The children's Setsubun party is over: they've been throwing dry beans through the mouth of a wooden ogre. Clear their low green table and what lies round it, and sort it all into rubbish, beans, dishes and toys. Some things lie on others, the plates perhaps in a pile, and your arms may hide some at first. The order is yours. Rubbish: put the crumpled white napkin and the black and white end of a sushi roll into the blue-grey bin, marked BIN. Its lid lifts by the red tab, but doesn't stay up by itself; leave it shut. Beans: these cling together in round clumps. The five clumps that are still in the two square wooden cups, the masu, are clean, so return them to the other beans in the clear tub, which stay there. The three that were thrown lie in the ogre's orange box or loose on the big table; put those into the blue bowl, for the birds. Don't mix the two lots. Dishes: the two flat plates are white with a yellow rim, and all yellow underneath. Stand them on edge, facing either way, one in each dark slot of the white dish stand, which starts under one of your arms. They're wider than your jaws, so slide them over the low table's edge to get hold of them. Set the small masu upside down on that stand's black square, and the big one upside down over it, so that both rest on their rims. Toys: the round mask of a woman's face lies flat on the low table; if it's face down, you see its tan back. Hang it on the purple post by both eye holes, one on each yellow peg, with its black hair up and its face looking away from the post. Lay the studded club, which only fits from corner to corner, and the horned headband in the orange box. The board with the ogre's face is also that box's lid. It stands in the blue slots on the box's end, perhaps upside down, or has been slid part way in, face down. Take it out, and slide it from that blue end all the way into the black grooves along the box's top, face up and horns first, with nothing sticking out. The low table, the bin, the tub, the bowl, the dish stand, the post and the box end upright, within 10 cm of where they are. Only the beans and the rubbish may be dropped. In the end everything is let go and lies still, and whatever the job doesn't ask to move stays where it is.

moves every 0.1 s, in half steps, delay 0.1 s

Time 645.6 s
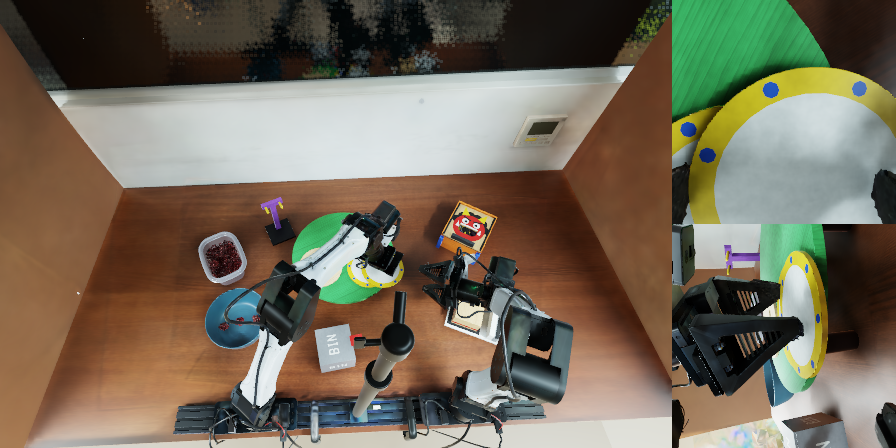C556 R551718355414528543525596488089 L525729371523596517585488449090

L505496493
L502496496
L502496498
L502496498
L502496498
L502496498
L502496498
hold
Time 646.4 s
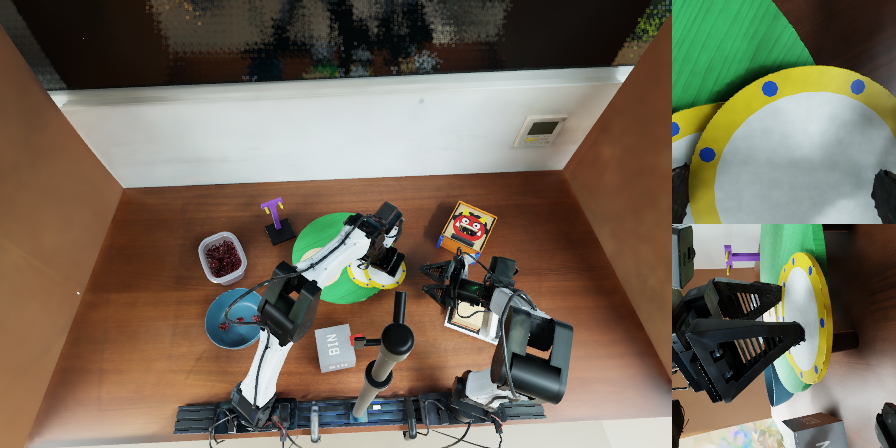C556 R551718355414528543525596488089 L526729370524596516585487449090

hold
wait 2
R500506496496500500500 L493486511504498498500
R499512492494500503500 L486472519506496497500
R478526502 L471458531506496495500
R459540512496498502500 L458444544508496495500
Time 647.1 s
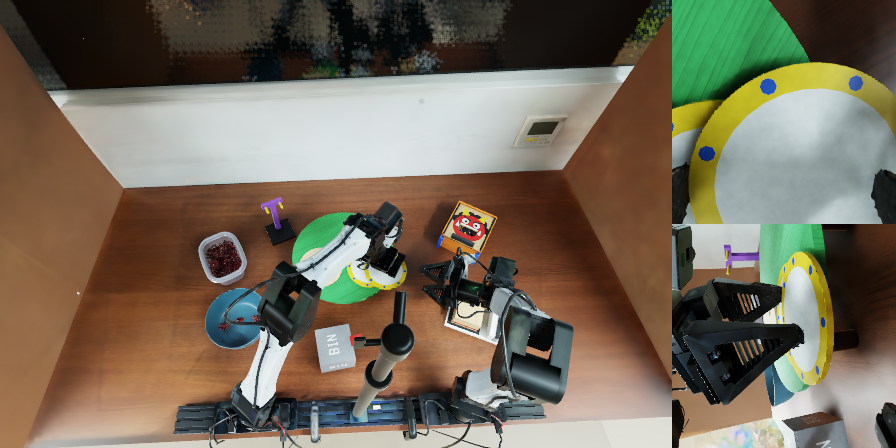C556 R551718355414527543526596490089 L526729369525596514584486448090

R445552509481500508500 L449434557512496497500
R444562507467502509500 L442432562516498498500
R451552513465506507500 L446446547512500503500
R453542517470508505500 L451458533509504505500
R464526520476510502500 L466466527510504503500
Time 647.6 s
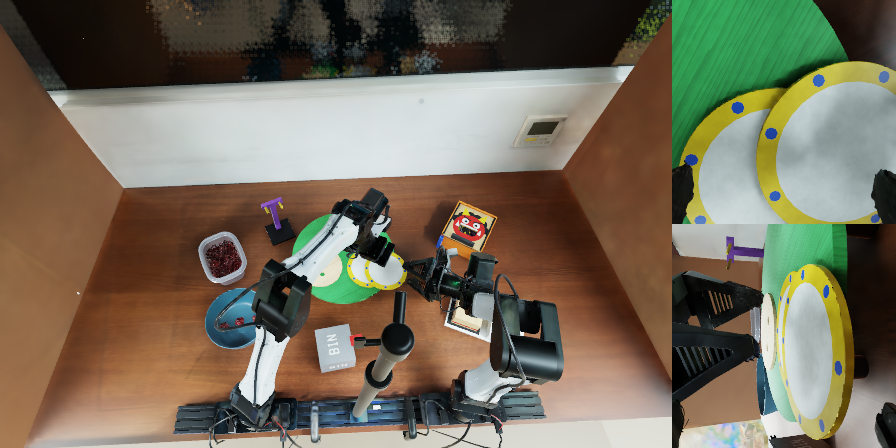C556 R540722361412524541526597498089 L519722373525596511585483451090

R472516521478514502500 L477474528512502501500
R485516515480512502500 L478480526512500503500
R495520509482510500500 L480480526512500503500
R500520504484508500500 L478480526512498503500
R500518502488506499500 L478480526512498503500
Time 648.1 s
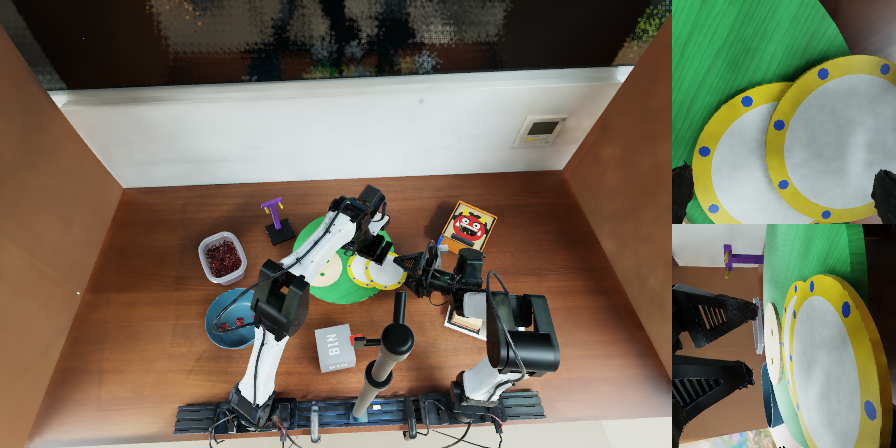C556 R536722363413525542525597492089 L518721373526596511584483449090

R500516502490506499500 L480480524510498503500
R500516500492504499500 L488480519510498501500
R500514500494504499500 L493482513508500501500
R500512498 L497488506
R500508498 L498488504
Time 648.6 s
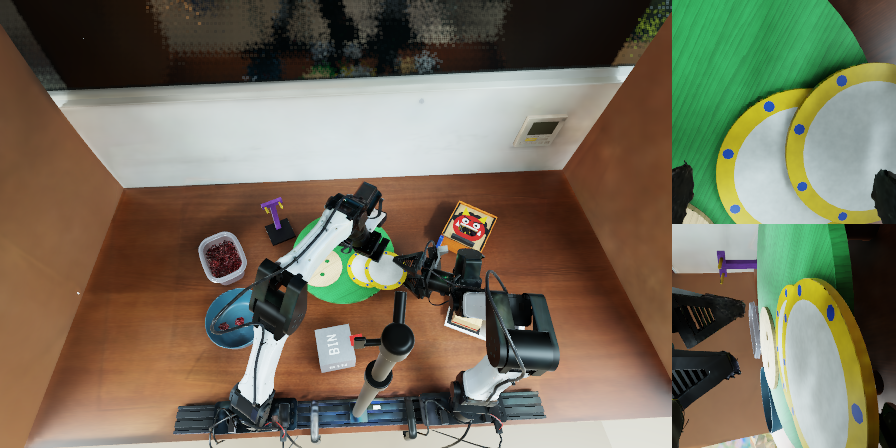C556 R536724364414527544525596489089 L516720376525596513585486449090

R500506496 L500488502
R500504496 L500490502
R500504496 L502492502
hold
hold
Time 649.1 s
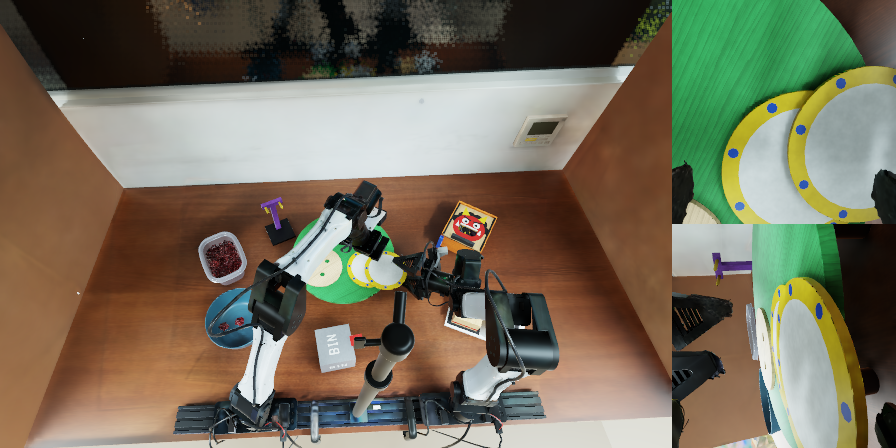C556 R536725364415528544525596487089 L516719377525596515584486448090

hold
hold
R502492500502500500460
R504488500504500500460
R504486500504500500460
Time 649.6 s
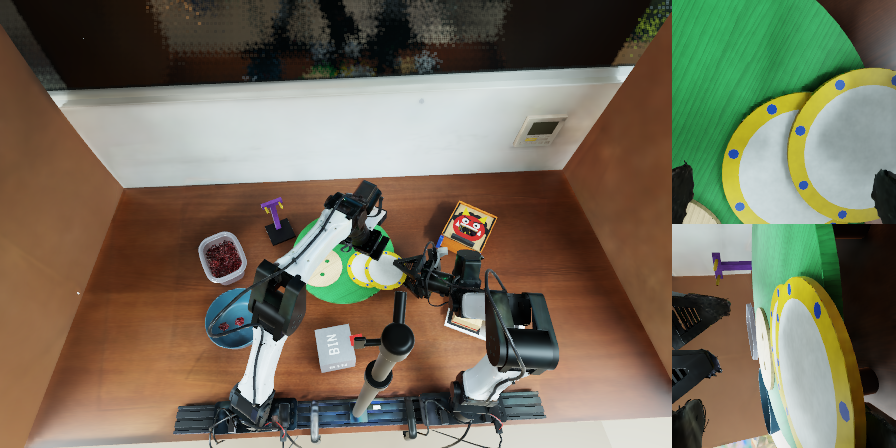C556 R536725364415528544525596487059 L516719377525596515584486448090

R506484499504500500460
R506482499504498500462
R506478499508498499481
R506484497506498499495
R508490497504498500495
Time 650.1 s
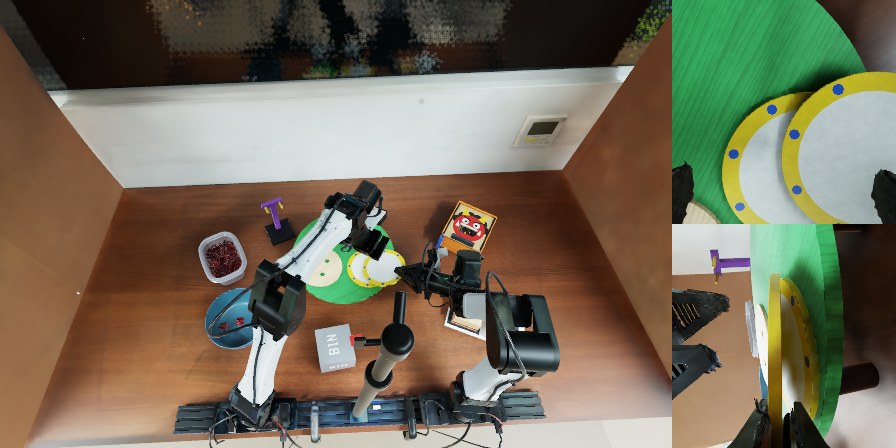C556 R536725363414529543525596486005 L516719377525596515584486448090

R508490499504498500495
R508490501
R506490503
R506490503
R506490503
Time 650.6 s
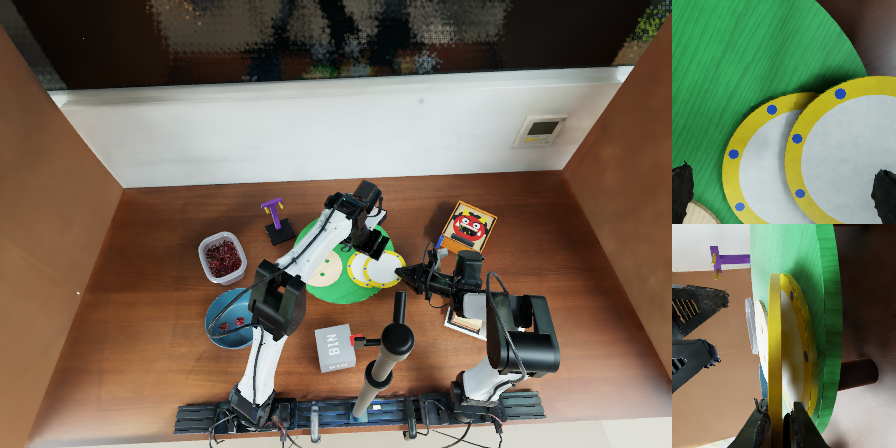C556 R536725362414528542525596486005 L516719377525596515584486448090

R506490503
R507490505
R505490506
R503490506
R503490508
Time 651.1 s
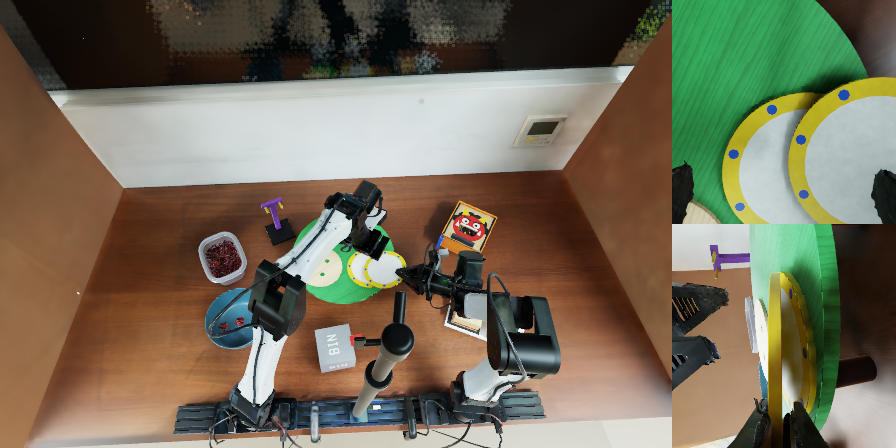C556 R536725362414529542525596486005 L516719377525596515584486448090

R503490506
R501490506
R501492506
R498494504
R498496502
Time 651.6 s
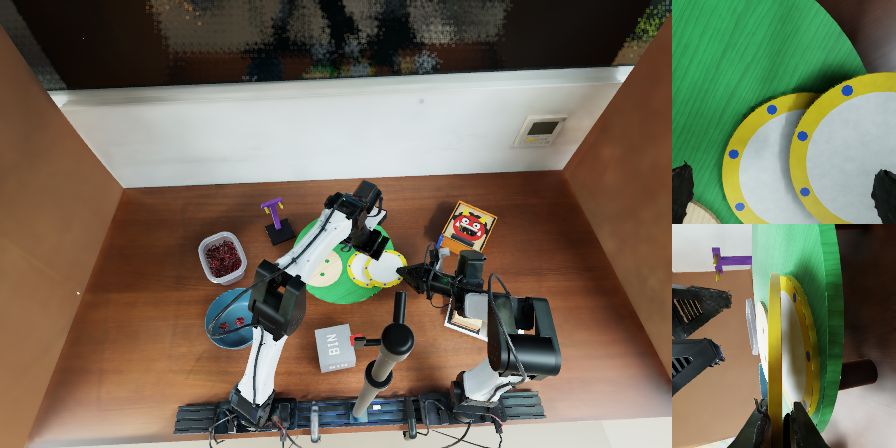C556 R537724362414528542525596487005 L516719377525596515584486448090

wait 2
R510462503504502500495
R521426506508504499495
R541412512513510491495
R556420515514514483495
R572446515511520471495
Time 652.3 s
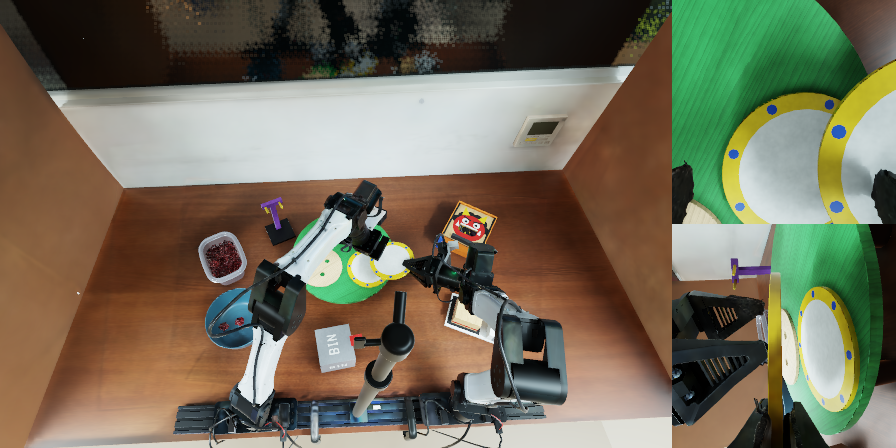C556 R541713363417530546526595485005 L516718377525596515584486448090

R582456520512522461495 L498504498
R590460518509522449495 L498504498
R595468511505522443495 L498504498
R606482498492520436495 L498504498
R615494487481518431495 L498504498
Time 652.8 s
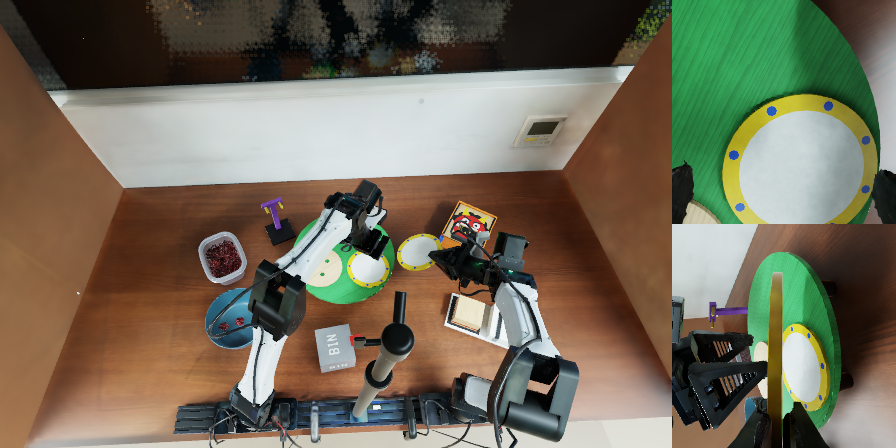C556 R558704364435551556546586475005 L516718377525596516584486448090

R623500466471510424495 L498504498
R632504451462504421495 L498504498
R639522437452494422495 L498504498
R644536428444486423495 L498504498
R639554422439478433495 L498504498
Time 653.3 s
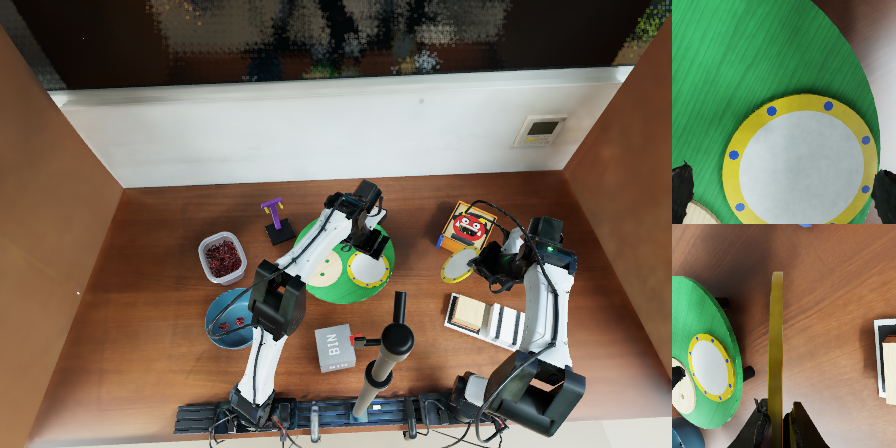C556 R580700353467585541573550454005 L516718377525596516584486448090

R635564421438472442495 L498504498
R609574419442470459495 L500504498
R583576418443472473495 L500504498
R562556434456474480495 L500504498
R549540447466476483495 L500504498
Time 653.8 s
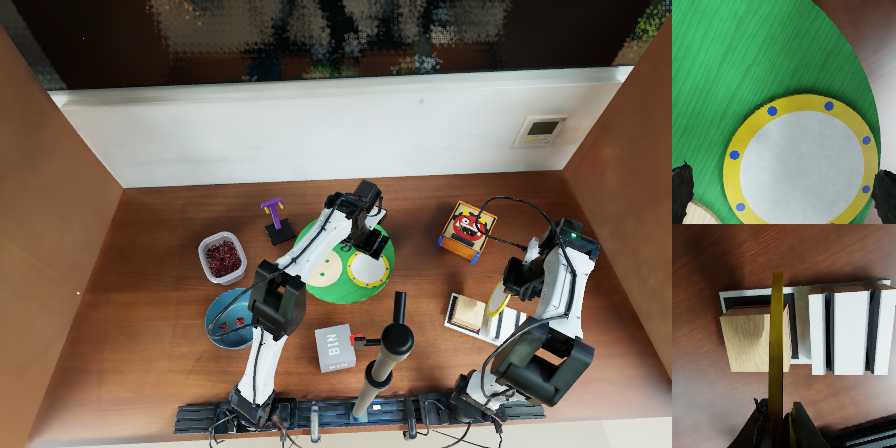C556 R601710340492599507588511455005 L516718377525596516584486448090

R528530461475482488495 L500504498
R515526470480490496495 L500504498
R504524476482496502495 L500504498
R500524480484498504495
R498524482486500503495
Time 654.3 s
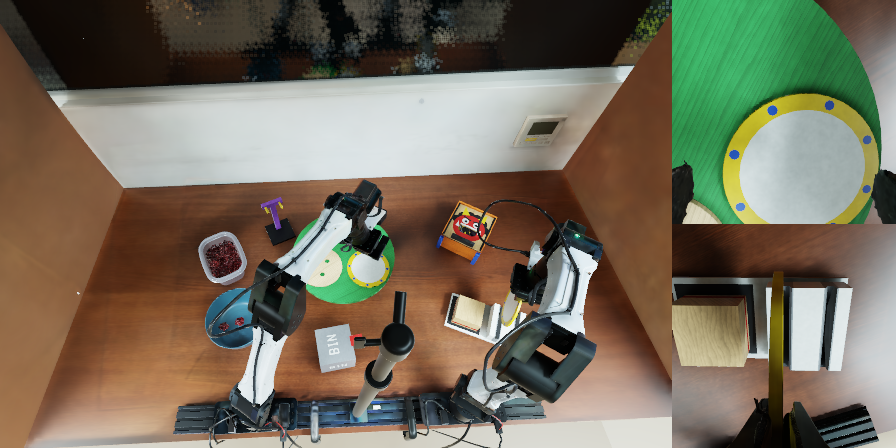C556 R606711337499600500592501462005 L516718377525596515584486448090

R498524482486500503495
R496522484488500505495
R497516486490500503495
R497508492
R498502496
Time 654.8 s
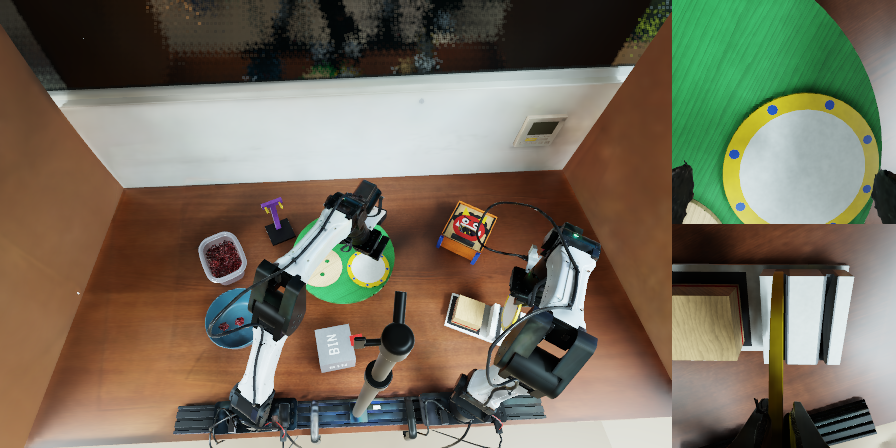C556 R606714335498600494593500462005 L516718377525596515584486448090

hold
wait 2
R496508496500500502495
R493514491498500502495
R493516491498502502495
R498512496
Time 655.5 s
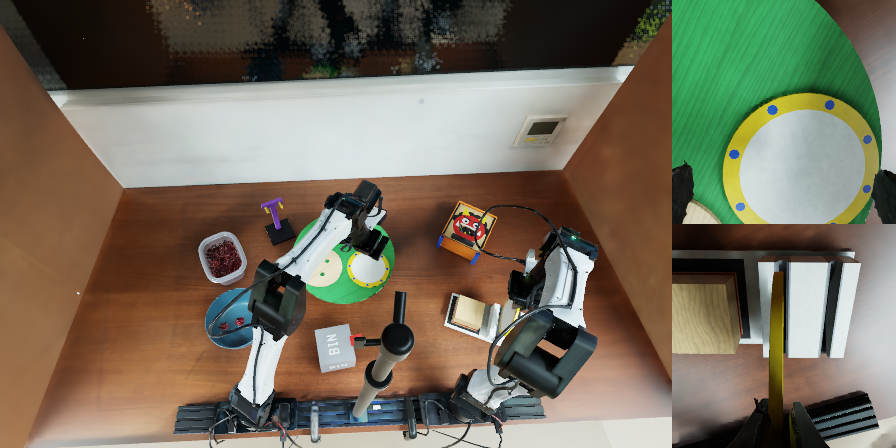C556 R605716332496600491593500462005 L516718377525596515584486448090

R500512502502502500495
R502512504
R502514504
R502516504
R507512509
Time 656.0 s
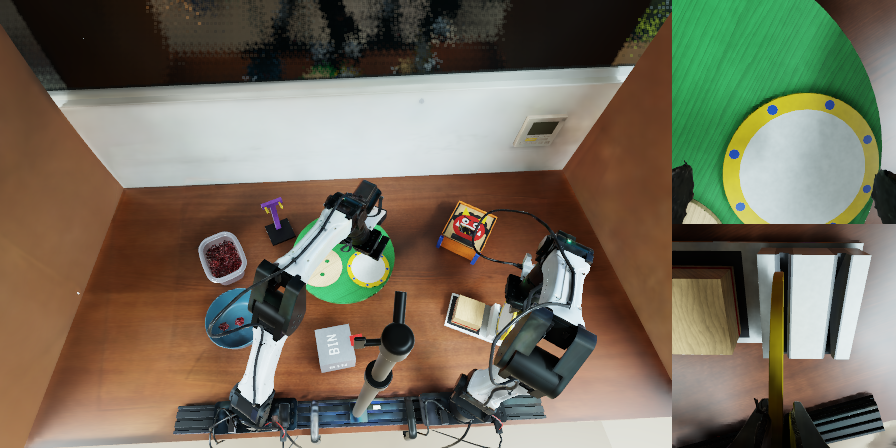C556 R605719331496599490593500462005 L516718377525596515584486448090

R507508513508502497495
R507504513508502497495
R503500508
R503498506
R503498508
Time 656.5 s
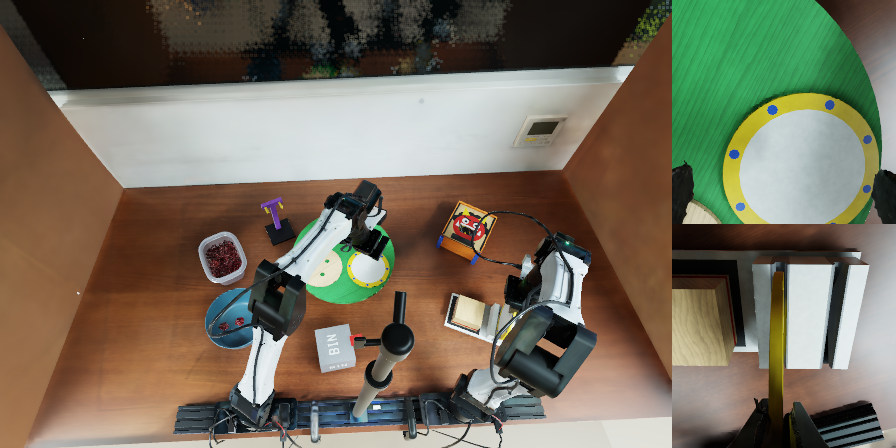C556 R605721332497600491593499462005 L516718377525596515584486448090

R503498508
R501496506
R500496504
R500496502
R500496502
R500496502
R500496502
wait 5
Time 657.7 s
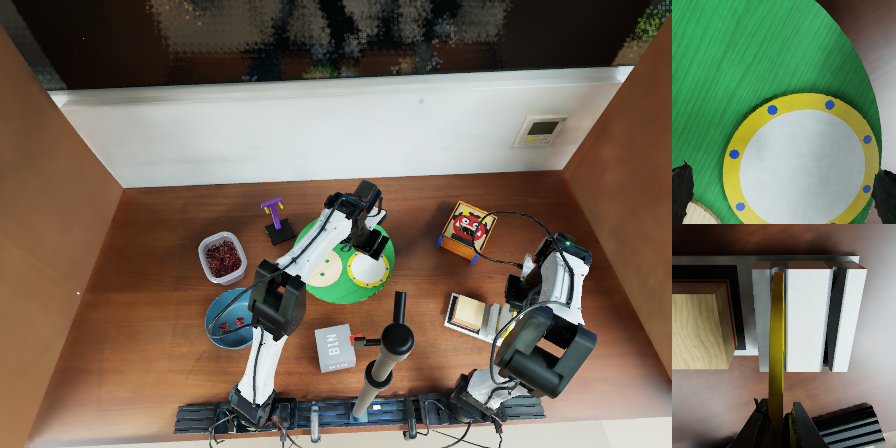C556 R606721333497600492592499461005 L516718377525596515584486448090

R496514496498500502495
R493528491494500505495
R495530494496500502495
R500526500500500500495
R502518502
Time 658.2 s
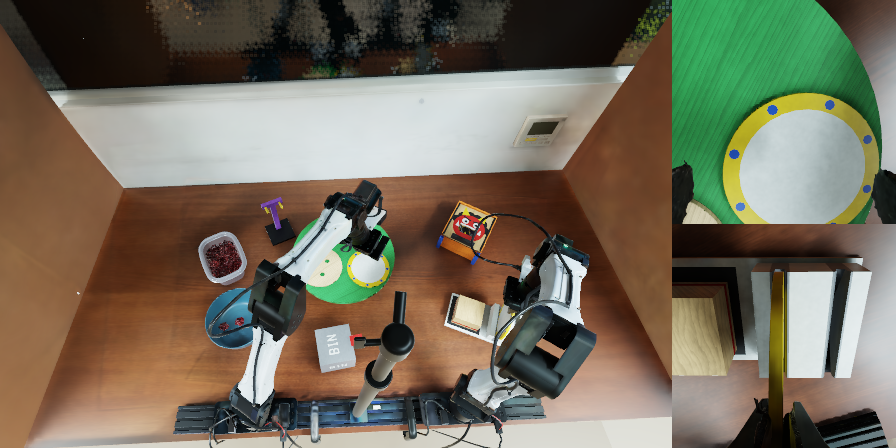C556 R606723333498600493592499461005 L516718377525596515584486448090

R498512496
R497508494
R497508494
R497508494
R497508494
R498508496
R498506498
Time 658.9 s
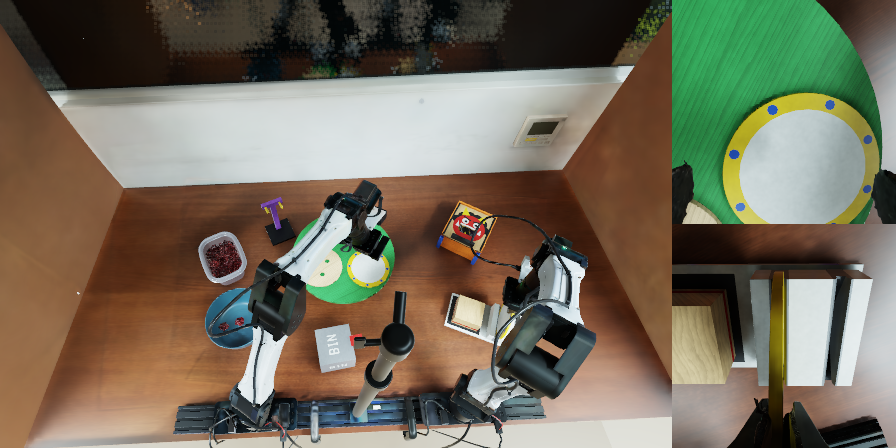C556 R606725333498600494592500461005 L516719377525596515584486448090

R500504498
R500504498
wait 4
R500502500498498500519
R500500500498498500519
R500500500500500500514
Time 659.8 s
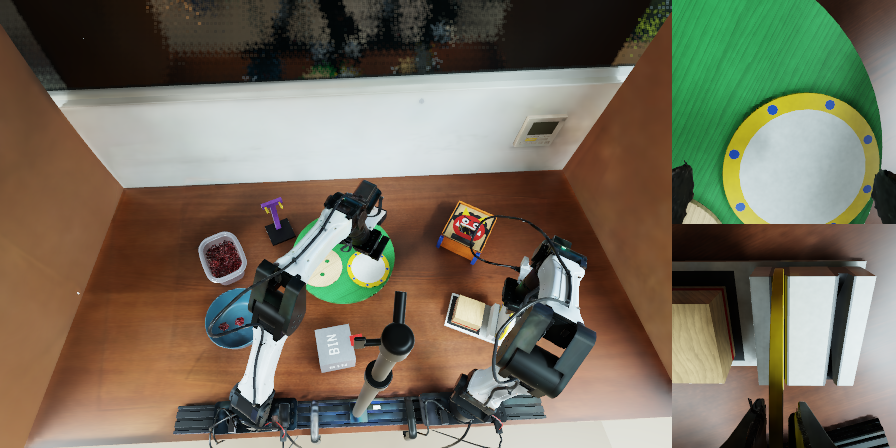C556 R606725333497600493592500461016 L516719377525596515584486448090

hold
hold
hold
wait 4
R505470508506500497540 L500508500493504507500
R510442517509500493540 L502516500483508512500
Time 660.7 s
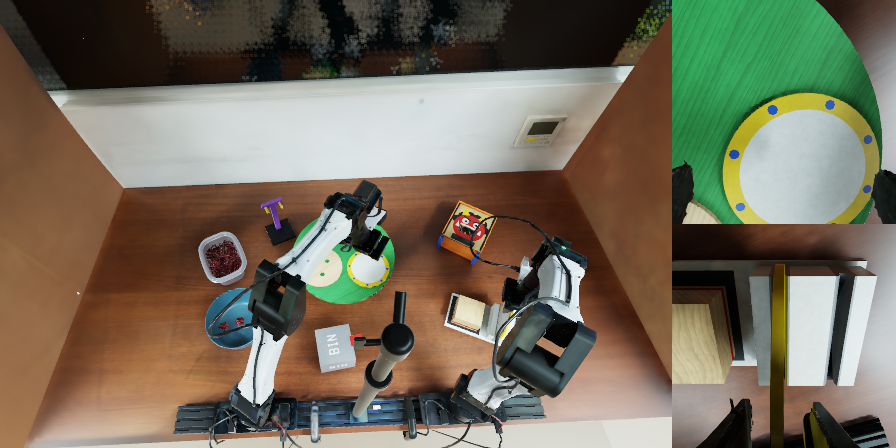C556 R606725333497600493592500461034 L515719376524596514585486448090

R498422520518502494540 L502516502481512514500
R484416522526506494527 L504504504483516512500
R447426535545514506515 L498488496487516507500
R421434558562524518500 L497482492492516505500
R393472581568526540500 L500480496498512500500
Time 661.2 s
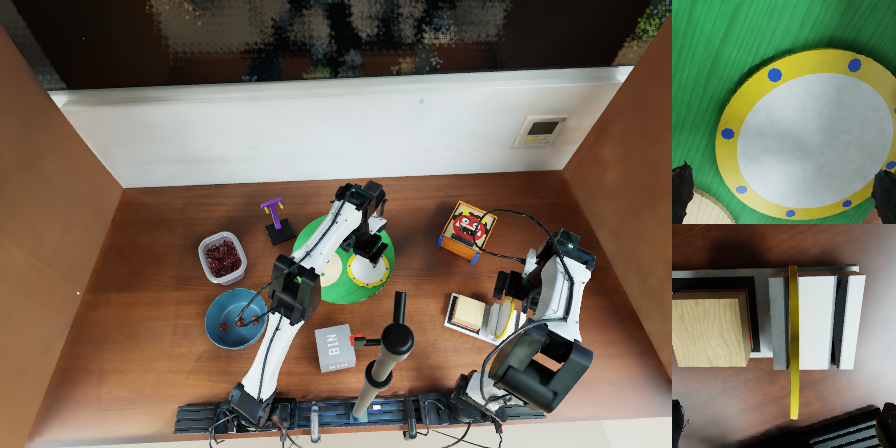C556 R603714336499600507591504458089 L512725372511599493583487445090

R376512588564526558500 L507482505504508496500
R361550580550522580500 L509484511506504495500
R351566564539518591500 L507486509506502495500
R345556539531510595500 L507486509506502495500
R343540519527502598500 L507486507504502496500
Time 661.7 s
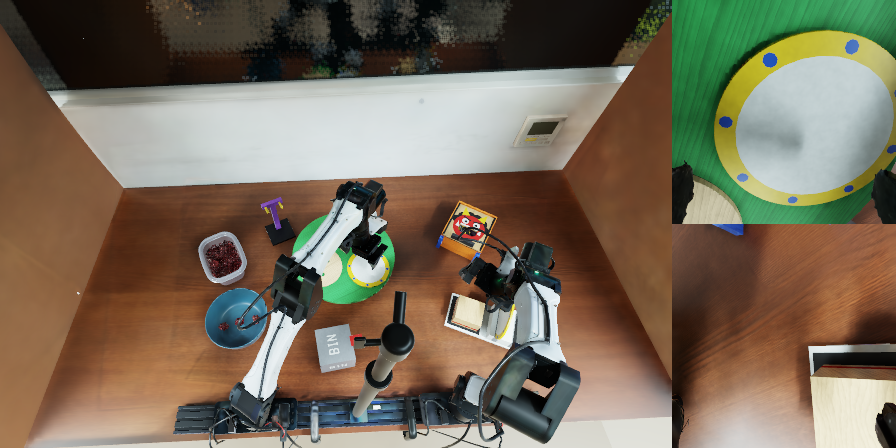C556 R583722353473583549576549458089 L512724372509599491581487443090

R346514491523492596500 L507486505
R348496470519486595500 L504492504
R367472456516478583500
R385456449511474573500
R414444460510476557500
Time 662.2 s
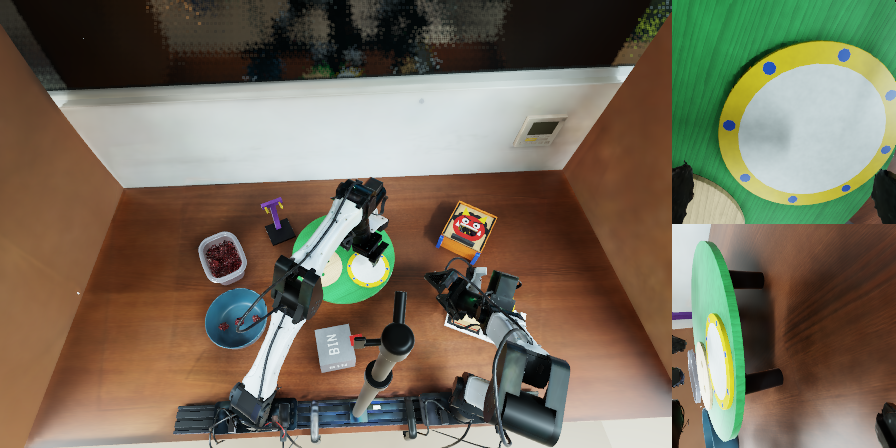C556 R557728353436548561543587476089 L513722373511599493580487442090

R435442468506476546500
R458458478501482532500
R472474483498488520500
R483486486497492512500
R487490489501494508500
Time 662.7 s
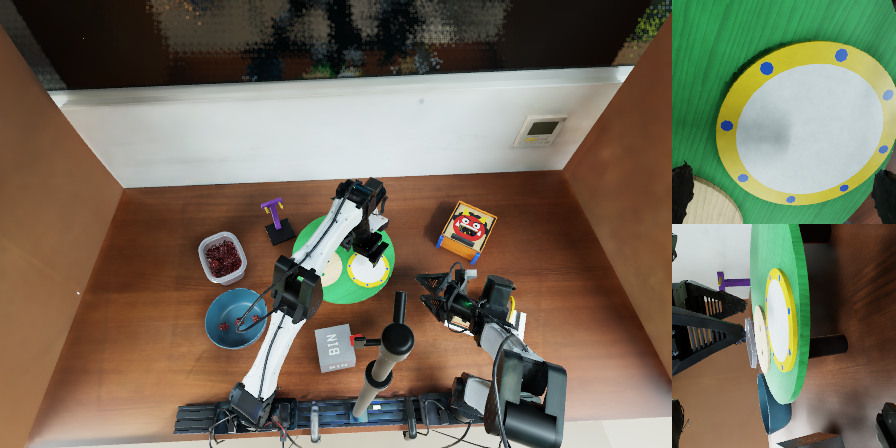C556 R549721349423530556525595483089 L513722372511599493580487442090

R489492491501494506500
R489492493500494504500
R491492495
R496494496
R498496500
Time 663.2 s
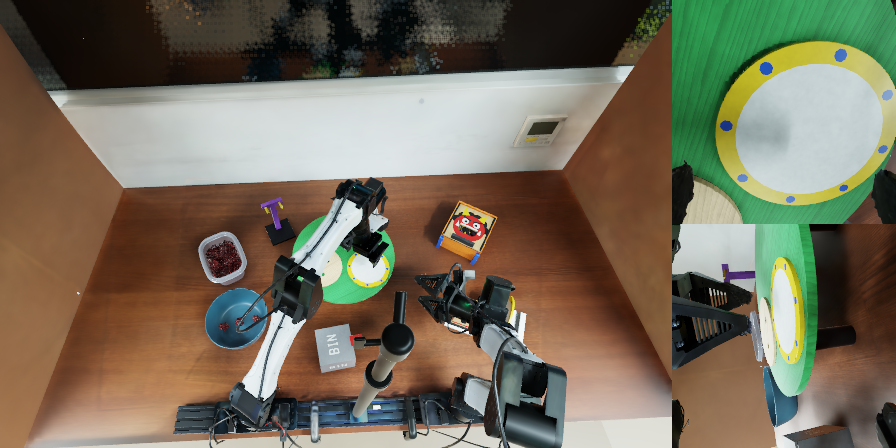C556 R548720348421528554523596483089 L513722372511599493580487442090

hold
hold
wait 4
L495512494500500502500
L491526489496500502500
L494526497
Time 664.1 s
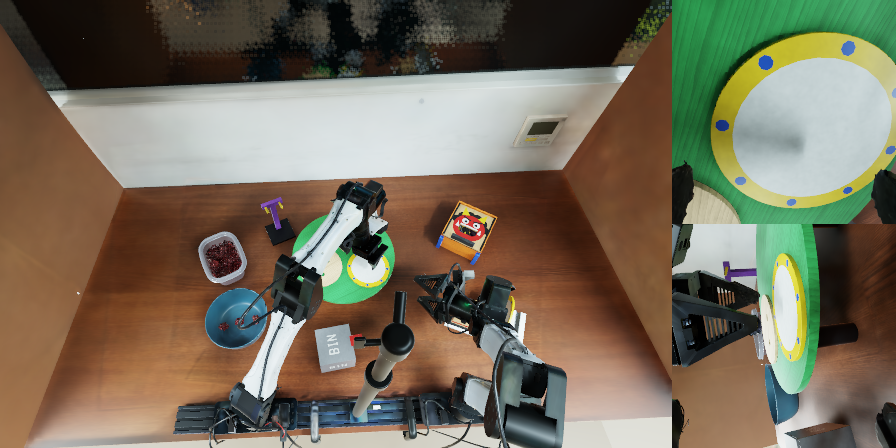C556 R547720348421528554522596483089 L512726371509599489580486442090

L501508508508500497500
L507496513512500495500
L505500514510500495500
L507502515510500495500
L510506517510500495500
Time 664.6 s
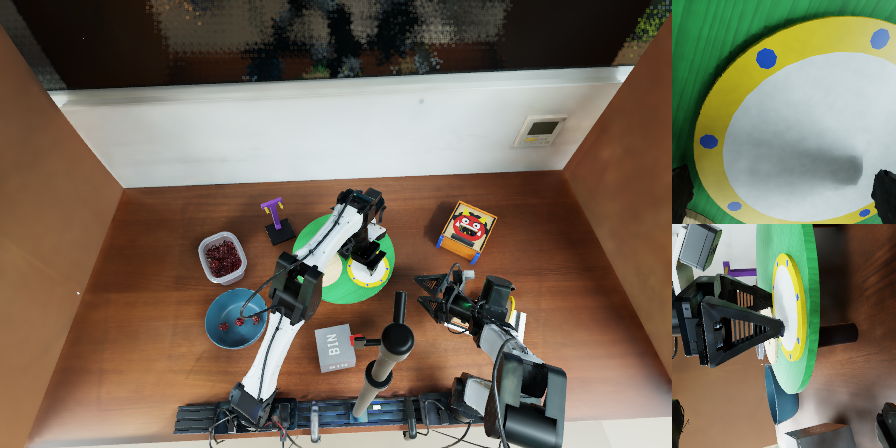C556 R547720348421528554522596483089 L511731370509599488581486442090

L507506515508500497500
L505506512
L505506512
L503506512
L503506512
L505506512
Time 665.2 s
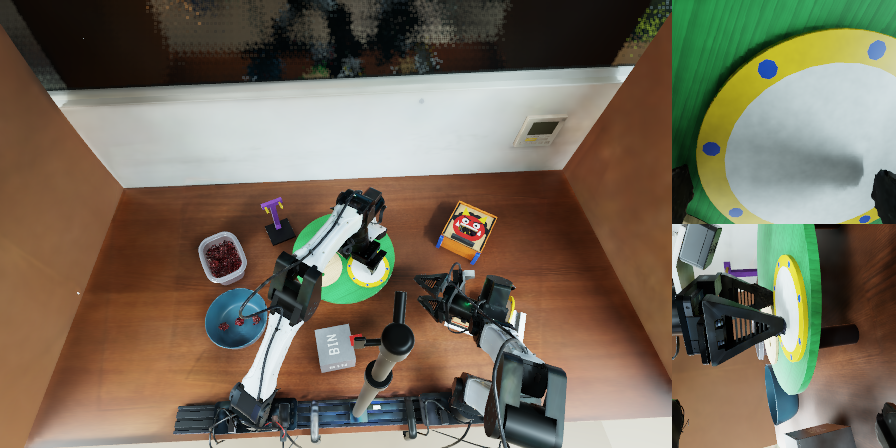C556 R547720348421528554523596483089 L512731371510599490580486442090

L503506508
L501506506
L500506504
L498504504
L498504504
L500504504
L500504502
L500504502
L498504502
L498504504
L498504502
L500504502
L501496506502500500500
L501488508504500500500
L510492495502500500500
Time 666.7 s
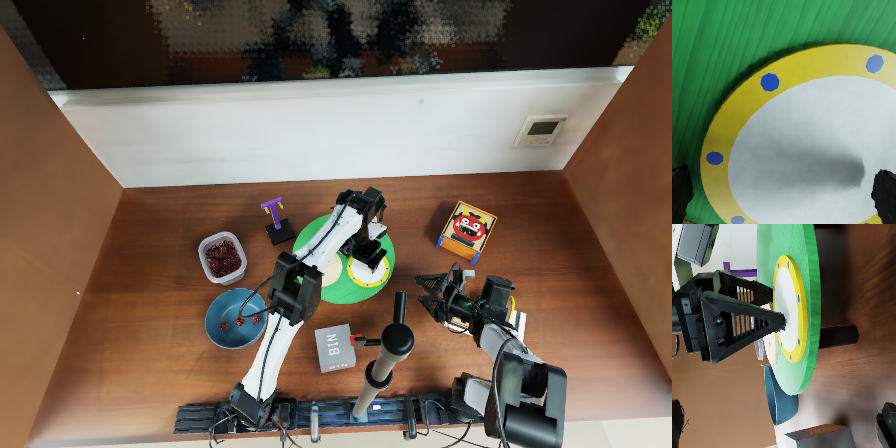C556 R547720348421528554523596483089 L513731372511599492580487442090

L518494478498502502500
L525496471
L535498465
L544496460
L552496457496500496500
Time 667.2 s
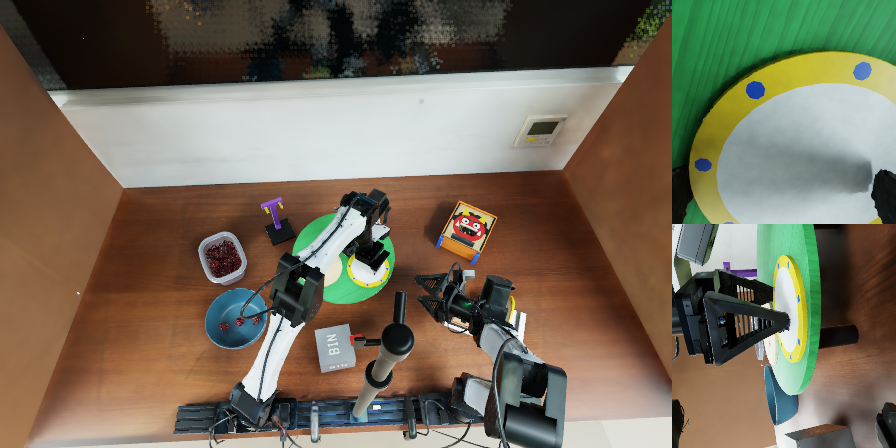C556 R547720348421528554523596483089 L514731371508600495580490441090

L556494454493498495500
L556492452493496493500
L544492460491496491500
L529492469491496493500
L523492472491498493500
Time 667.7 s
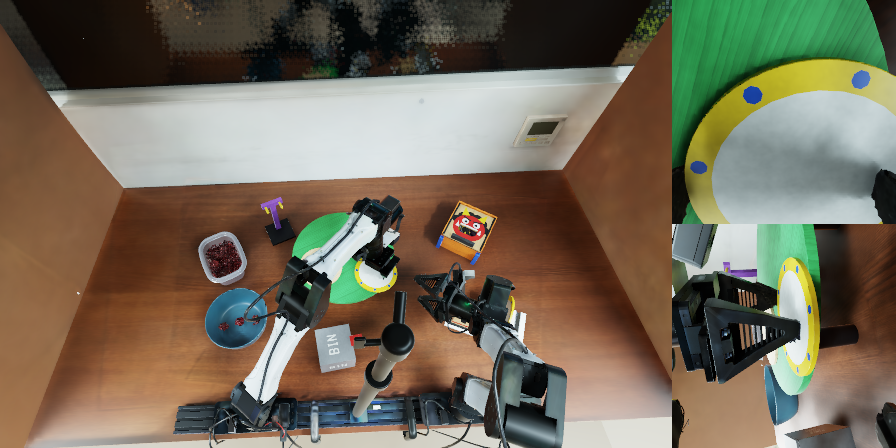C556 R547720348421528554523596483089 L520731368507600497581493441091

L523490472491498491500
L523490472491500493500
L523490472491500493500
L522492474491500493500
L514492481493500495500
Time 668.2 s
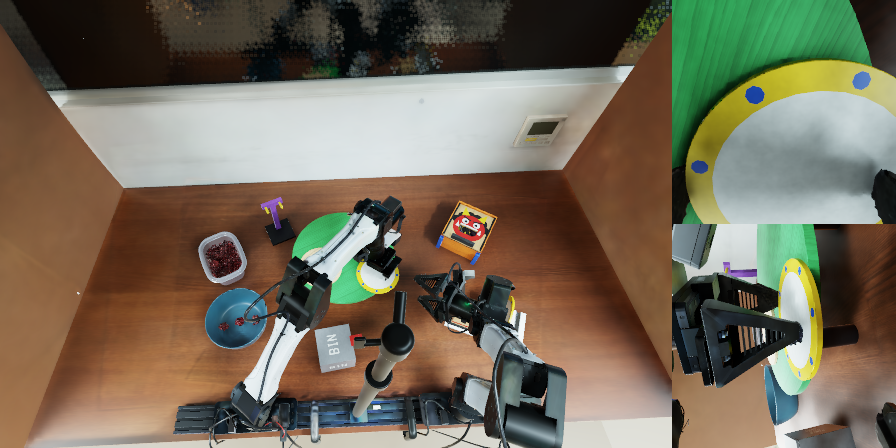C556 R547720348421528554523596483089 L522731367509600496581490442091

L505494491
L500496498
L498496500
L496496502
L494496503
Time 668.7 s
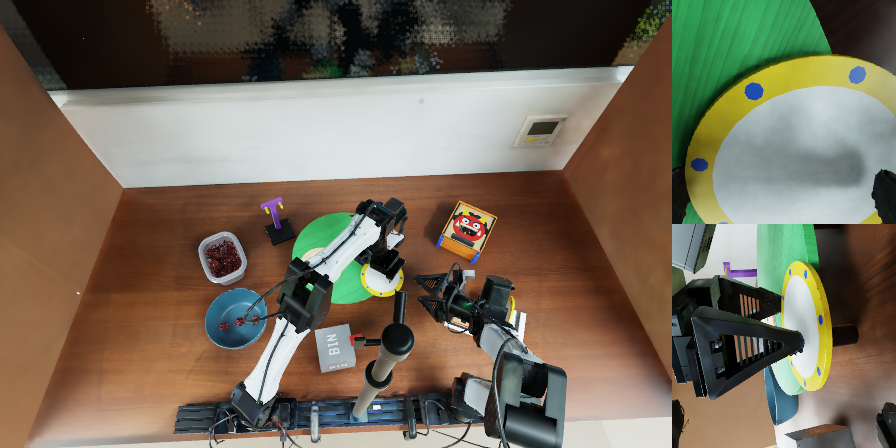C556 R547720348421528554523596483089 L524731365512599493581486442091

L494498505
L494498505
L494498505
L494498505
L494498505
L494498505
L497498506
L497498506
R478520502498498502500 L489496515
R458542506496494502500 L484494524
R449556511486498505500 L474482539506498499500
R451560513476504506500 L469468553508498497500
